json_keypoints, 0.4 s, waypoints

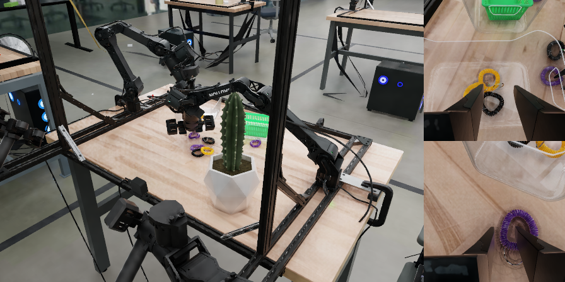R -11 113 21, 38 42 -82, 75 -66 1, 24. L 119 194 123, 19 -53 -82, -94 -35 1, 33. Camera -941 -711 695, 69 53 -50, 61 -80 0
{"right": {"points": [-56.5, 62.7, 119.9, -27.2, 127.2, 20.6, 5.7, 98.6, 21.2]}, "left": {"points": [96.5, 258.2, 222.3, 94.1, 184.9, 123.7, 143.9, 203.5, 123.0]}}

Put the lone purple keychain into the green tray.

{"right": {"points": [-52.8, 67.4, 109.7, -23.7, 132.6, 10.7, 9.3, 103.7, 11.2]}, "left": {"points": [96.6, 258.4, 222.5, 93.3, 185.0, 123.8, 144.3, 204.0, 123.0]}}
